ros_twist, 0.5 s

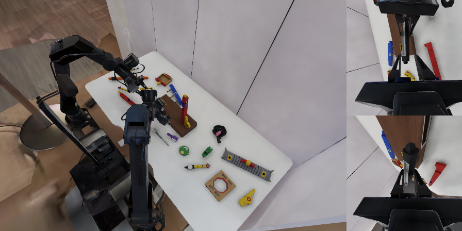R 367 53 100, 58 42 -70, -81 19 -56, 25. L 348 134 151, 35 -56 -75, -83 18 -52, 37. Camera 30 -471 900, 37 43 -82, 76 -65 0

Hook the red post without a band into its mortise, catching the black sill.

right_twist: {linear: {x: -0.002, y: -0.009, z: 0.009}, angular: {x: -0.03, y: -0.02, z: 0.00}}
right_gripper: {position: 0.000}
left_twist: {linear: {x: -0.007, y: 0.011, z: 0.006}, angular: {x: -0.03, y: 0.02, z: 0.01}}
left_gripper: {position: 0.038}
